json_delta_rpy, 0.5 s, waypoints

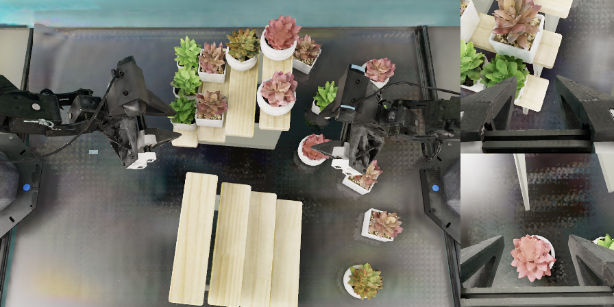R 90 -154 127, 18 61 -77, 96 -27 1, 60. L 92 110 143, 20 -75 -63, -97 -26 1, 37. Camera -166 21 811, 29 -2 -96, 1 -100 2

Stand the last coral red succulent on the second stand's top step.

{"right": {"position": {"x": -14.0, "y": -39.4, "z": -7.2}, "rotation": {"roll": -14.4, "pitch": 4.7, "yaw": 1.1}, "grip": 1.00}, "left": {"position": {"x": -103.8, "y": -2.8, "z": -6.8}, "rotation": {"roll": -15.5, "pitch": -4.8, "yaw": -17.8}, "grip": 0.60}}
